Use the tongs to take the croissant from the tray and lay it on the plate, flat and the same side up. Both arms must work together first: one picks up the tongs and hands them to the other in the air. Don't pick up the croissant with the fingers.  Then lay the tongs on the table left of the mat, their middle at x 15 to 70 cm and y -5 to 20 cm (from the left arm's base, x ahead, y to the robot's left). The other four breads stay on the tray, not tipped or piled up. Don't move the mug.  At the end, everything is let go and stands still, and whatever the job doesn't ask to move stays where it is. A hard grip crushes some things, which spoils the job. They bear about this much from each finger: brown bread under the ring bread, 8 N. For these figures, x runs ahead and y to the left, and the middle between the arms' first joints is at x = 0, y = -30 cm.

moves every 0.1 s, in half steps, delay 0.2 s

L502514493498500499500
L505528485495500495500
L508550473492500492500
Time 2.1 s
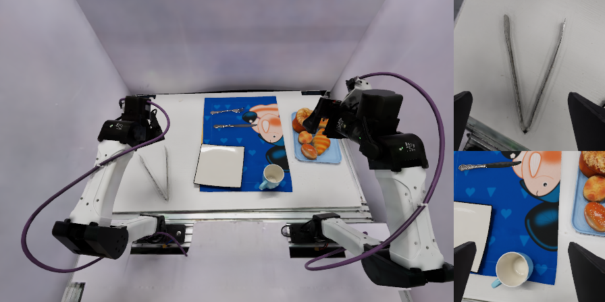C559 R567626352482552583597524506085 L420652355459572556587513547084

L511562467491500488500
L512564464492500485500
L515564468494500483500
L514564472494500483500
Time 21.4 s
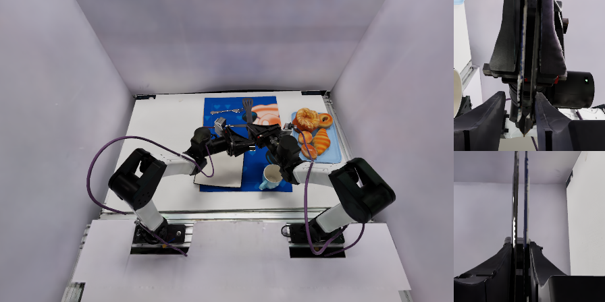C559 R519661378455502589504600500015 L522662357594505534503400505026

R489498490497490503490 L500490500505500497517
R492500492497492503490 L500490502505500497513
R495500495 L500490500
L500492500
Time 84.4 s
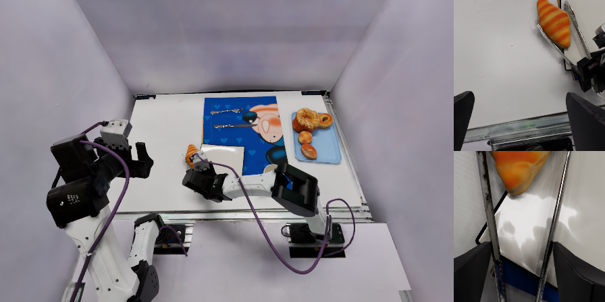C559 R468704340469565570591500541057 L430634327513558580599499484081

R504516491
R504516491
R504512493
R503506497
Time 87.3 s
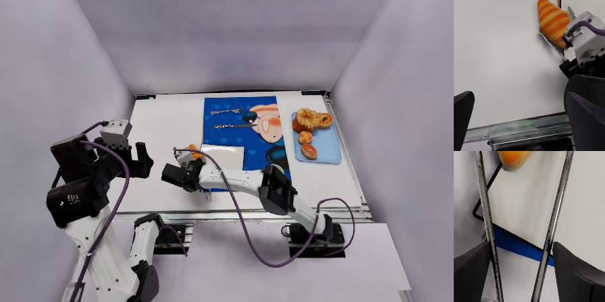C559 R469698336496582557586473544056 L430634327513558580599499484081

R493490504
R493490504
R495494505
R497494505
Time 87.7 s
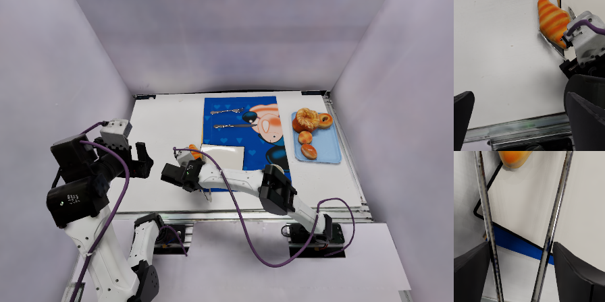C559 R469698336496582557586474544056 L430634327513558580599499484081

R497496505
R497496503
R497496503
R496496501
R496496501
R496496501
R498496500
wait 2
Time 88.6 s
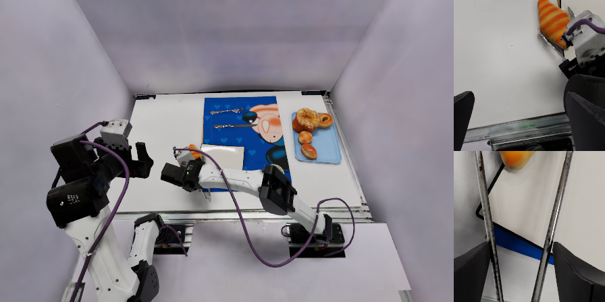C559 R468697336495582557586475544056 L430634327513558580599499484081

hold
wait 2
R502498500500500500487
R502498500500500500487
R500498500500500500490
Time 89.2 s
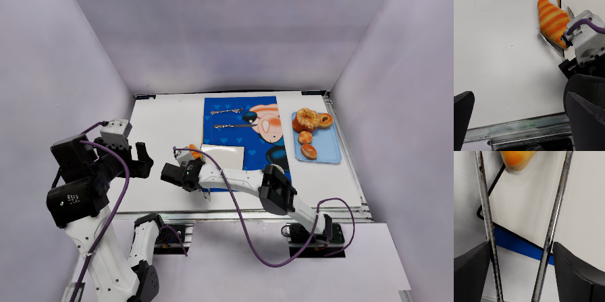C559 R468697336495582557586475544055 L430634327513558580599499484081

R502498500500500500493
R502498500500500500493
R502498501500500500494
R502498501500500500504
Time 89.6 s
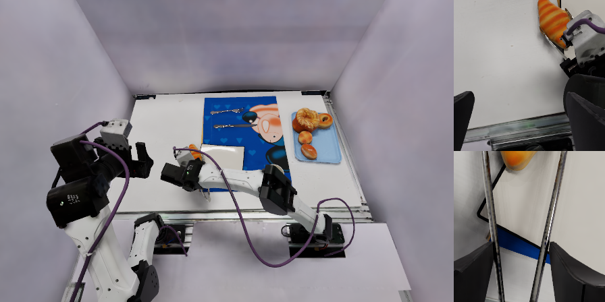C559 R468697336495582557586475544050 L430634327513558580599499484081

hold
R500486498
R500474500
R500462500
R500450502
R504462499
R508478498
R512494497
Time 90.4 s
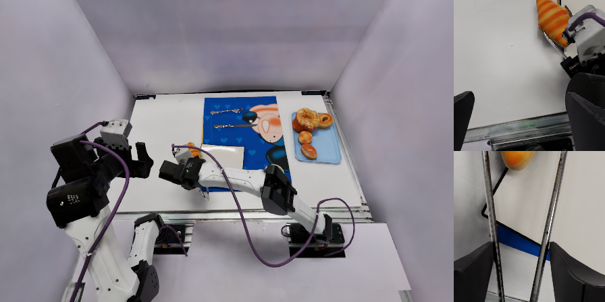C559 R467693336493582557587477544050 L430634327513558580599499484081

R510496500
R506494501
R504494501
R502494500
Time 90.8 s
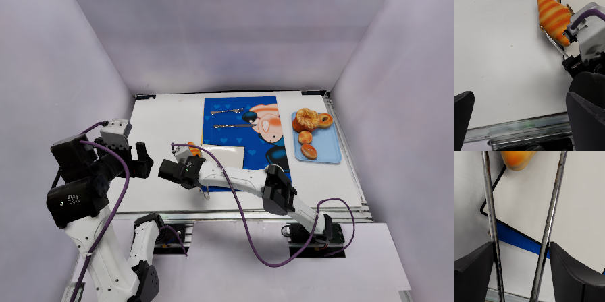C559 R467692336494582557587476544050 L430634327513558580599499484081

R500494502
hold
hold
hold
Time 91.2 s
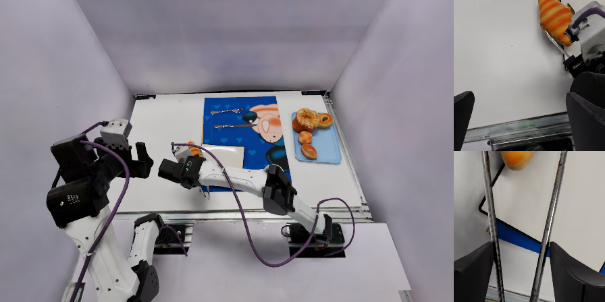C559 R468691336495582557587476544050 L430634327513558580599499484081

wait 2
R514502497501500504500
R527504492500500510500
R548504484502502518500
R553492481503504528500
R547484483505504538500
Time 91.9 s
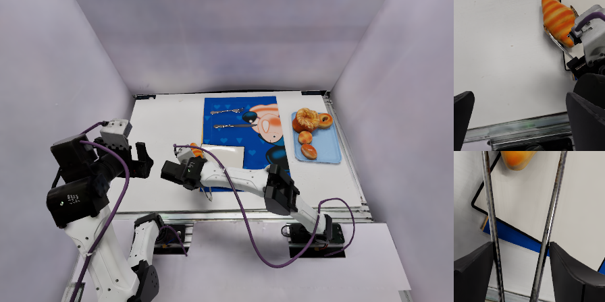C559 R472693334496583556586474544050 L430634327513558580599499484081

R545490483503506540500
R542504486503506536500
R540514486502504534500
R539520484501504531500
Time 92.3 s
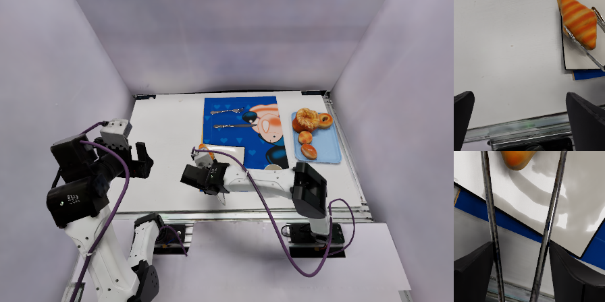C559 R484692331489581557589483543050 L430634327513558580599499484081

R539522482501504529500
R520514489502504524500
R515514492502502524500
R511516493501502522500
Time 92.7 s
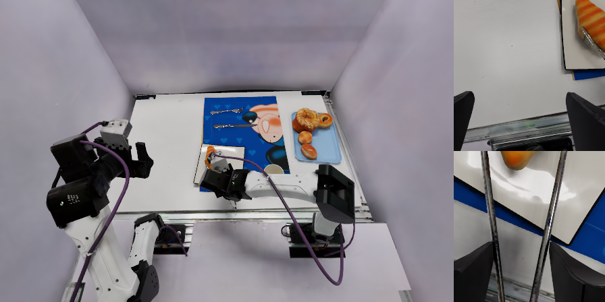C559 R494694328482580558591490541050 L430634327513558580599499484081

R519522491501502520500
R515518492500502516500
R505518497500502516500
R498520499499502513500
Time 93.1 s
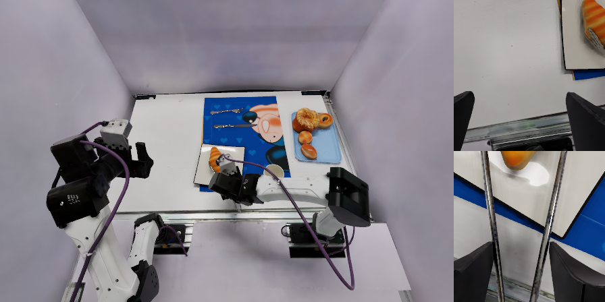C559 R499696326478578559591496540050 L430634327513558580599499484081

R498524499500502510500
R498526499500500508500
R498528499500500508500
R498530499499500506500
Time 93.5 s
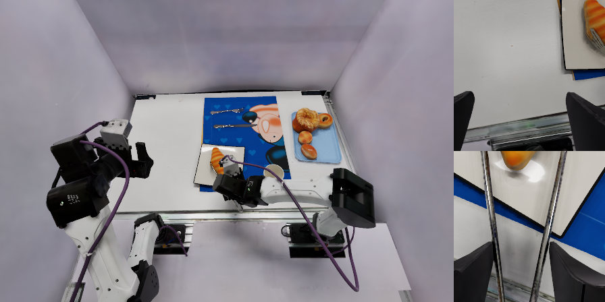C559 R500698326476577559592498540050 L430634327513558580599499484081

R496524499499500506500
R494518499
R495518497
R497518497
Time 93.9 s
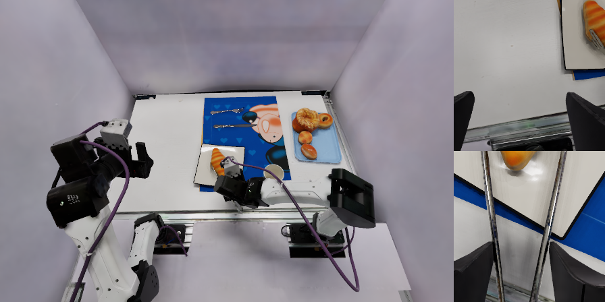C559 R500700326474576559592500540050 L430634327513558580599499484081

R499520496
R500520498
R501518498
R500512498
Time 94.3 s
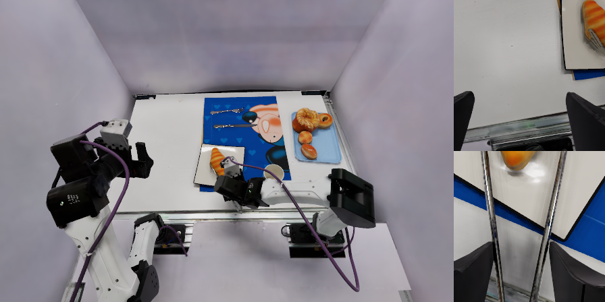C559 R499700326474576560592501540050 L430634327513558580599499484081

R498508499
R498506499
R502506500
R504506499
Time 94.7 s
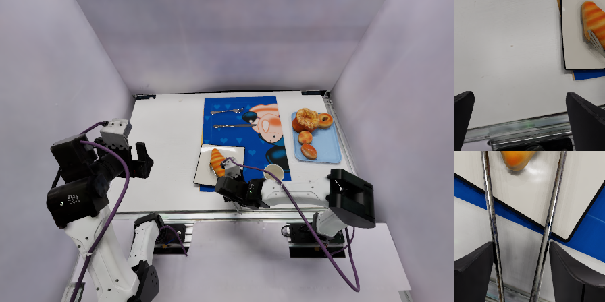C559 R499701326472576559592502540050 L430634327513558580599499484081

R504506499
R504506499
R504506499
R504504499
R506504499
